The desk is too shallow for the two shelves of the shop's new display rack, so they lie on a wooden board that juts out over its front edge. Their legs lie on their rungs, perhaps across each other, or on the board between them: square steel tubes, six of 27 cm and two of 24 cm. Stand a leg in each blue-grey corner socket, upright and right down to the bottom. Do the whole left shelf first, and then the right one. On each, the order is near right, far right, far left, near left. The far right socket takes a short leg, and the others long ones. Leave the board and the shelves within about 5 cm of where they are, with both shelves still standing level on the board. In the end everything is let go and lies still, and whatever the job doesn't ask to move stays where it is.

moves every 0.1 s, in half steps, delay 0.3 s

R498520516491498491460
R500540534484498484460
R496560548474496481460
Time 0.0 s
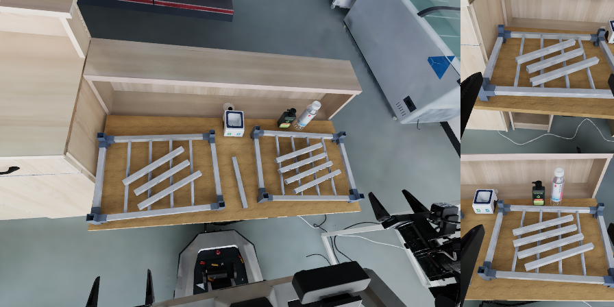C563 R627620284488525596599502512106 L463654237488513598599497513106

R497570554470496478470
R497556544476496483482
R497558544478496483494
R498562548476494479500
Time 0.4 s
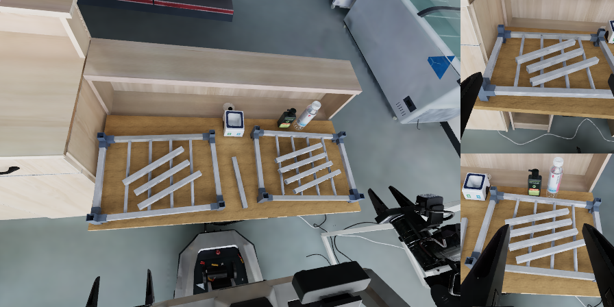C563 R627626289489534593599492515056 L463654237488513598599497513106

R499556540478496483500
R499560542476496483500
R498564546476494479500
R497554538480494483500
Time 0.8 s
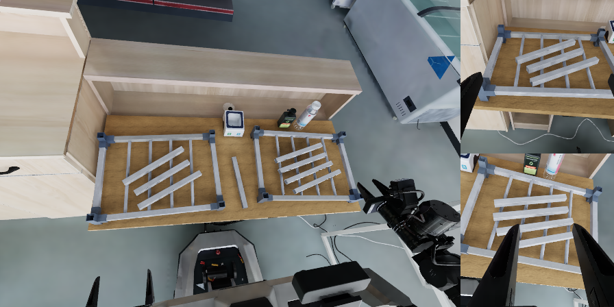C563 R626636297491548587596481521044 L463654237488513598599497513106

R497562540476494483500
R499566544476492479500
R497558538480492483500
R497568538476492483500
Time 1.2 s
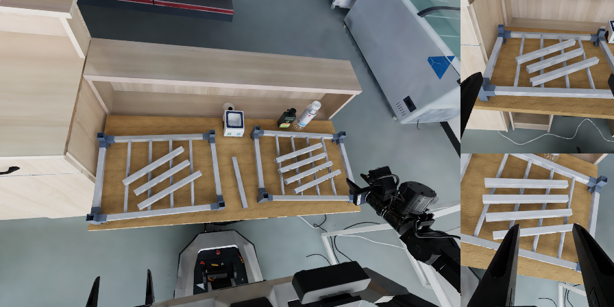C563 R626645303494559581592472528044 L463654237488513598599497513106

R499570542476490481500
R500560536480492483500
R500568534478492483500
R499572540476490479500
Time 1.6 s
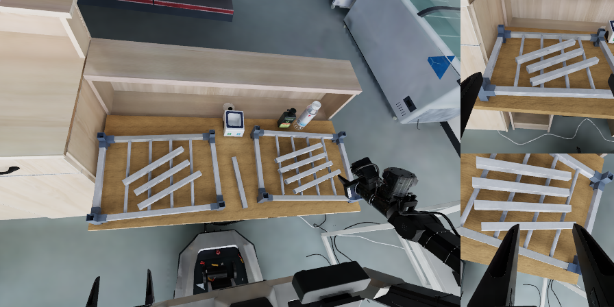C563 R626654310496568573586464537044 L463654237488513598599497513106

R500562536480492483500
R498570534478490483500
R500574536476486479500
R500562534480488483500
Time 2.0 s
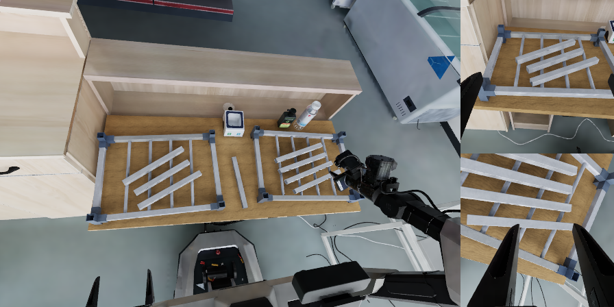C563 R625664317501576565578459548044 L463654237488513598599497513106

R500570532478488483500
R502574536478484481500
R500560530482488486500
R503566527480486483500
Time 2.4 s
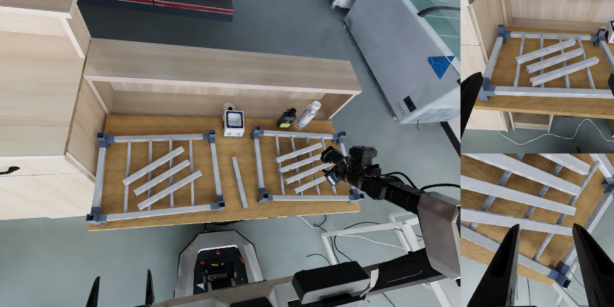C563 R625674324505583555568457559044 L463654237488513598599497513106

R502570532478480479500
R501570540476476479500
R500578534472476478500
R502570531474474481500
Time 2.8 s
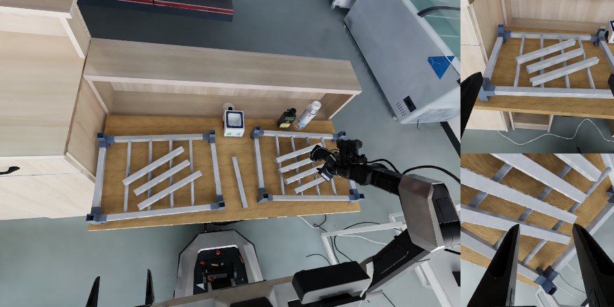C563 R625683330509588547554456572044 L463654237488513598599497513106

R501566528476472481500
R501558524478472483500
R501554522478472483500
R502548518478472483500
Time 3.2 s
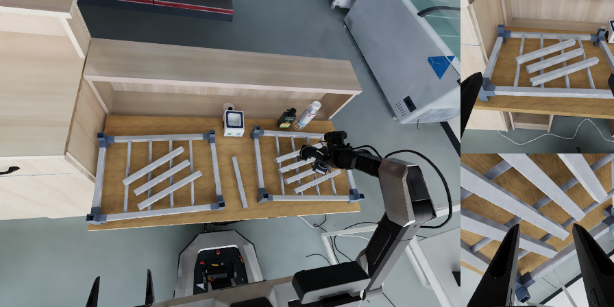C563 R625693336513592536533462586044 L463654237488513598599497513106

R502544516478472485500
R501540512477470487500
R502536512479470487500
R501528508487482492500
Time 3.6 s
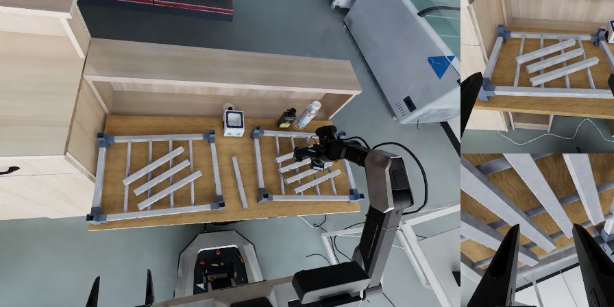C563 R625699341517595527509471595044 L463654237488513598599497513106

R501526506487484492500
R501526504483476492500
R501524506487482492500
R501526504487480492500
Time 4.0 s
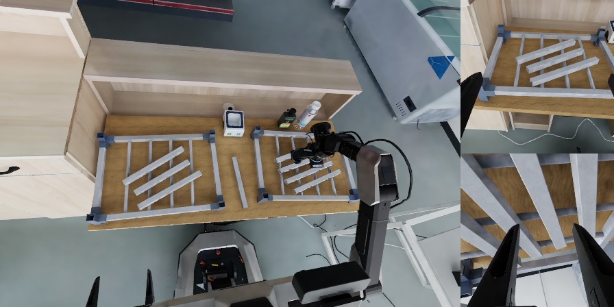C563 R625703343519596520490482598044 L463654237488513598599497513106

R504524502483472492500
R501522504485474492500
R503522504487480492500
R502520500493490495500
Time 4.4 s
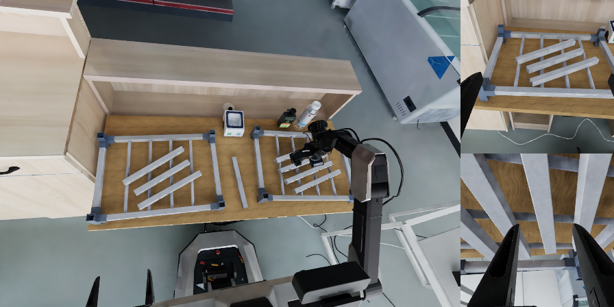C563 R625705344521597514473492596044 L463654237488513598599497513106

R502516500
R502512500
R502510500
R502510498
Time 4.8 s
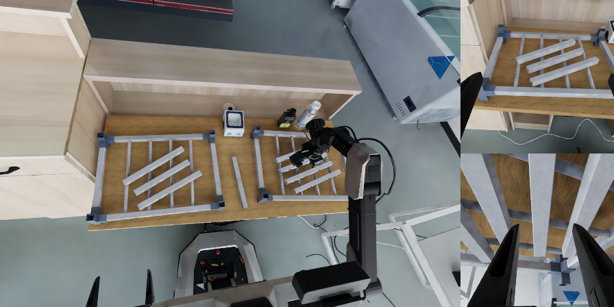C563 R625706345523597511461498592044 L463654237488513598599497513106

R502510498
R500508500
R500506500
hold
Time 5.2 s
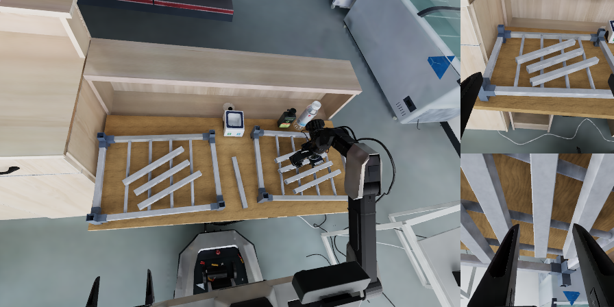C563 R626707344523597511461499592044 L463654237488513598599497513106

hold
hold
R508522501 L501508512491500493460
R514546502 L499514524482500486460
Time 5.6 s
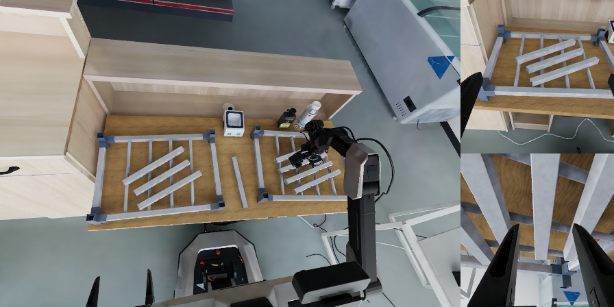C563 R626708344524597510461499592044 L463654237488513598599497513106

R516554498 L500526536470500480460
R517550496 L501532542466498478471
R514534498 L500536546465496475484
R510524499 L494538548465492475495
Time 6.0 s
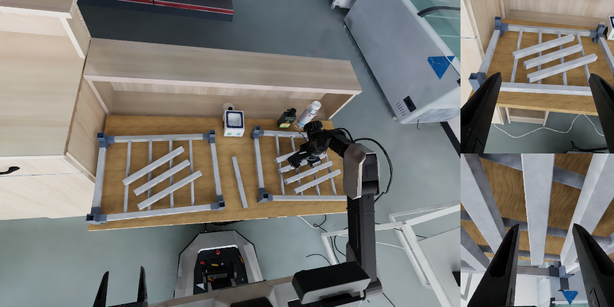C563 R626713346523596512461498592044 L462655241489523597599490514061

R508514499498500500460 L498540550465492473500
R506506499498500500460 L505540553465496473500
R504502499498500502470 L505540559467494476500
R504502499500500502481 L501542561469490476500
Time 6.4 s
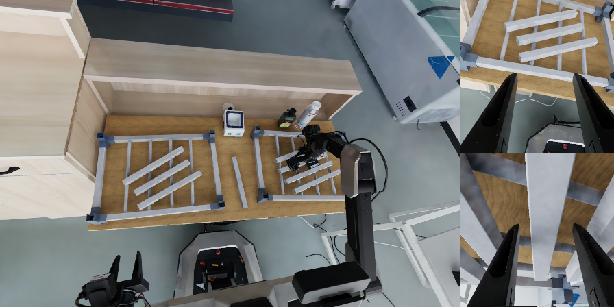C563 R628718345524596511461499592037 L462661248491543590595478520045

R504502499500502500481 L502544563471488476500
R504500500500502500481 L504544565471488476500
L504530547482494484500
R504474499 L502530547484492484500
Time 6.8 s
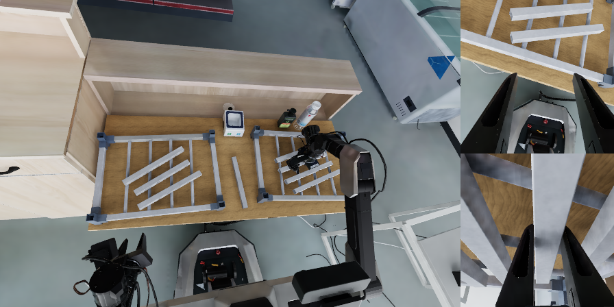C563 R628718345524597511460500592020 L462669259495562578588466532045

R502446498 L502536553482486482500
R500444504 L502534551484490484500
R472444501503498510490 L504532547486490486500
R448450483500498518490 L504530549486488484500
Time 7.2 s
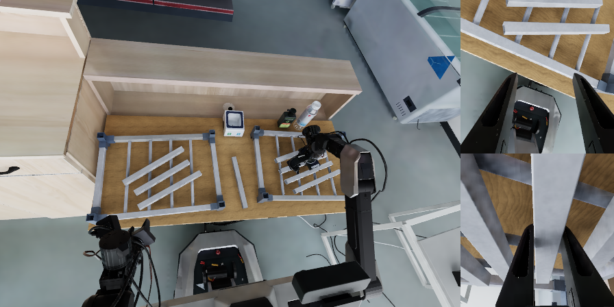C563 R629718344524597508461502592020 L463675269499573569581460544045

R435450474495498522490 L505536555486488484500
R452462484499498512490 L504526533489492489500
R452468484499498512490 L504524531491492489500
R440470476498498520490 L505524539490490487500
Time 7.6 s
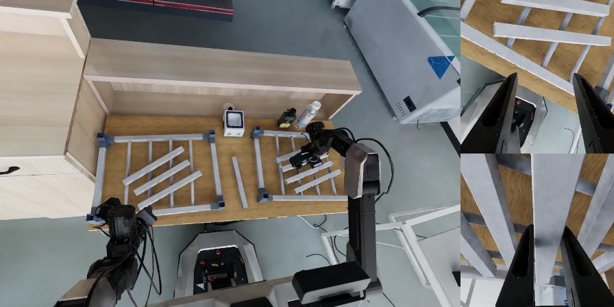C563 R624710342517598506461501592020 L463681279501578562571456554045

R429464471495498524490 L506532547488488486500
R448470481498498514490 L504522531491492491500
R448472481498498514490 L505520527493492491500
R439472474498500520490 L504520533493488489500
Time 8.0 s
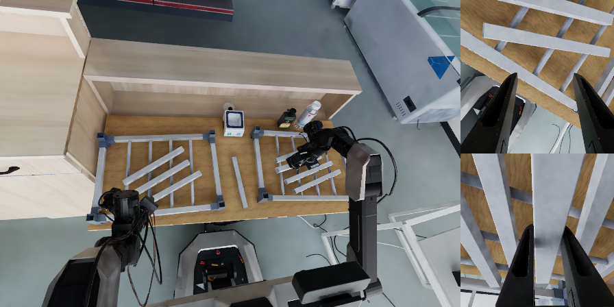C563 R614706337505600502461500592020 L463686286504582557563454563045

R430466467495500522490 L505526539492488487500
R448472477498498514490 L507520525493494491500
R448474479498498514490 L505518523493492493500
R439472474498500520490 L505518527491488491500
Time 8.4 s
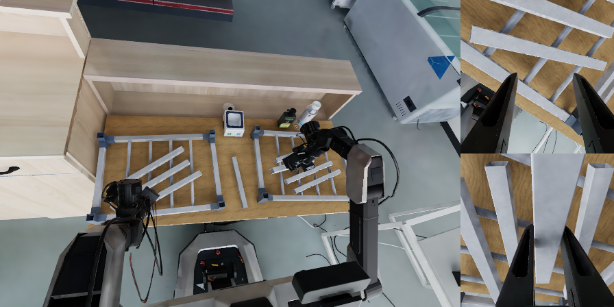C563 R604702332493600499462498592020 L463690292505585553554453570045

R429470469495500522490 L504522533491486489500
R448476477498498514490 L503516521493492493500
R448476477498498514490 L504514519493492493500
R439474472496500518490 L505516523493488489500
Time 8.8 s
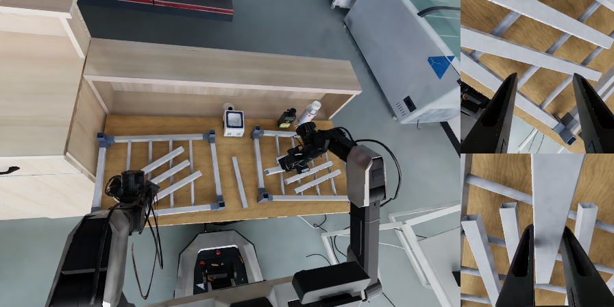C563 R594698328482598495462497593020 L464694297507587549545454576045

R428470467495500522490 L506518529491486489500
R446476477498498516490 L504514515493492493500
R449476475498500514490 L504512517495490493500
R439474472496504518490 L504512519493486491500
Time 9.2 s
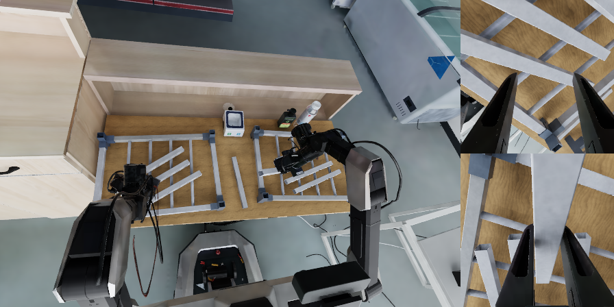C563 R584695323471595492464497593020 L464697301508589545536455582045

R428470465495502522490 L505516523491484491500
R447476475498498516490 L504512513493490493500
R451476476498500516490 L504510513493490495500
R439474472496504520490 L504512515491486493500
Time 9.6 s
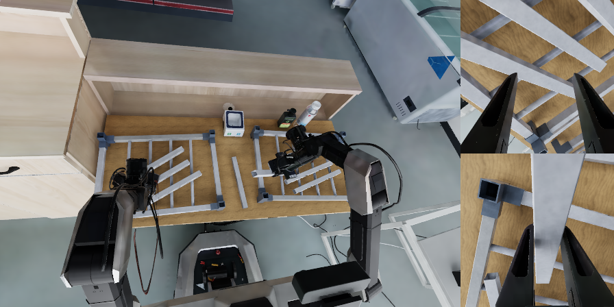C563 R574692318460591489466496594020 L464699305509590542525457587045

R428470463493502521490 L503514521491484491500
R447474471496498514490 L504510513493490493500
R449476473496500514490 L503508510493488495500
R439474470494506519490 L502510512491484493500
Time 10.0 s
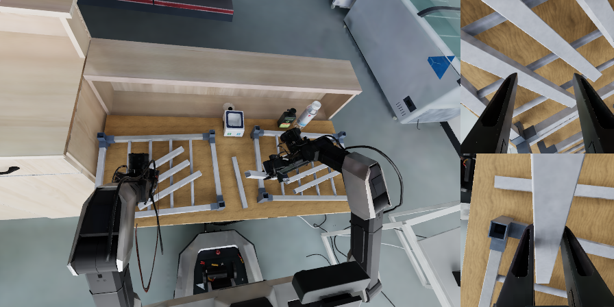C563 R563689313450585487469496595020 L465701307510592538515461591045

R428472463491506523490 L504512517491482493500
R449476470494500515490 L505510509493488495500
R451476472494504515490 L505508509493488495500
R439474470490510519490 L505508511489480493500
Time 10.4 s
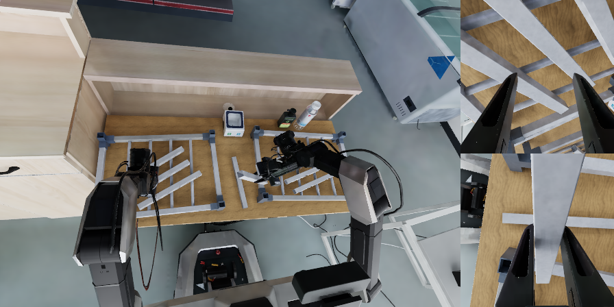C563 R553686309440579485473498596020 L465703310510594534503466594045

R438474464489508521490 L504510513489480493500
R432472459487508523490 L504512513487478492500
R436472464483510522490 L504510513485474492500
R451476470490506517490 L504508513491480493500
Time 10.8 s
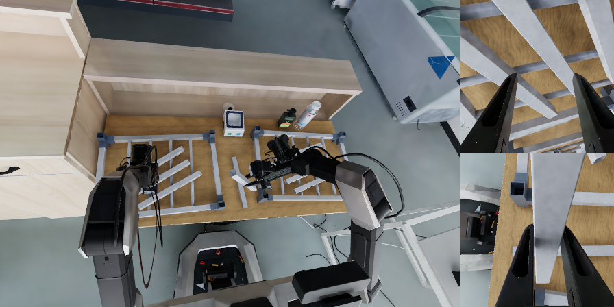C563 R541682303429569483480503598020 L465705312511595528488473595045

R459480473492504517490 L505506511491482495500
R461480475490506517490 L503506506491482495500
R463482477490504517490 L503506508491484495500
R470484480492502513490 L503504504493488495500
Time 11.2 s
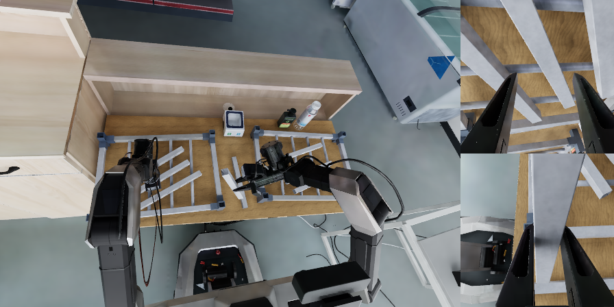C563 R533680299421559483486510598020 L465707313511597523473481594045

R476488483495500511490 L503504504493486495500
R480490483495500509490 L503504504492486497500
R480492485497500510490 L503504506494486497500
R482492486497500508490 L503504504494488497500
